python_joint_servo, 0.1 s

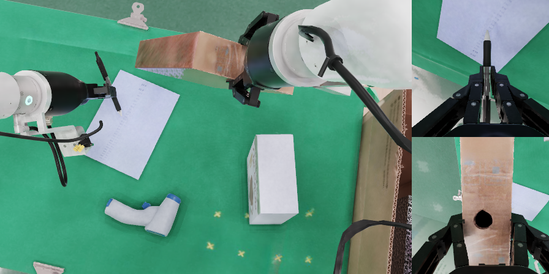R joints 123 -75 -86 55 -89 -74 -143, 584 -51 316, 34 28 -90, -94 1 -35, 47. L joints -85 58 75 -59 110 45 48, 585 200 90, 44 -21 -87, -20 92 -33, 9. Camera 283 -66 895, 29 6 -95, 21 -98 0
right.servo_j([2.149, -1.302, -1.496, 0.964, -1.552, -1.292, -2.491])
right.gripper.move(0.047)
left.servo_j([-1.490, 1.005, 1.310, -1.021, 1.923, 0.790, 0.842])
left.gripper.move(0.009)

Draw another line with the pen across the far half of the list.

right.gripper.move(0.001)
left.servo_j([-1.488, 1.080, 1.409, -0.982, 2.144, 0.669, 0.972])
left.gripper.move(0.000)
